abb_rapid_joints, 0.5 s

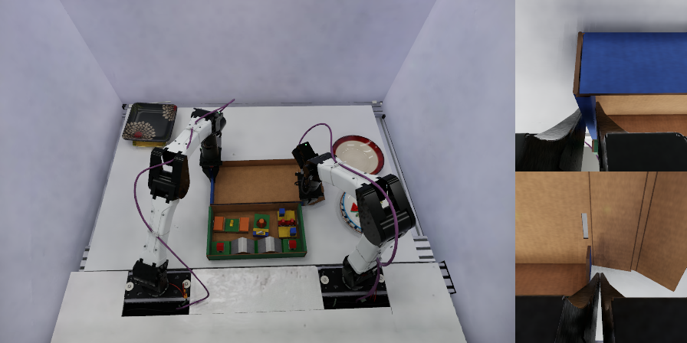R joints 24 98 60 -43 3 22, 266 -187 30, 17 0 -99, 2 -100 0, 0. L joints -20 143 126 -86 4 -20, 369 151 29, -22 0 -98, 1 -100 -1, 8. Camera -158 4 953, 51 -2 -86, -3 -100 1
T_ROB_R: MoveAbsJ [23.5,97.6,59.8,-43.0,3.4,21.8], vmax, fine, tool0;
T_ROB_R: g_MoveTo 0.0;
T_ROB_L: MoveAbsJ [-20.0,143.1,126.4,-85.5,3.7,-19.8], vmax, fine, tool0;
T_ROB_L: g_MoveTo 8.4;

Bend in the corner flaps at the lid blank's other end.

T_ROB_R: MoveAbsJ [17.8,104.7,79.6,-50.3,4.1,16.1], vmax, fine, tool0;
T_ROB_L: g_MoveTo 0.0;
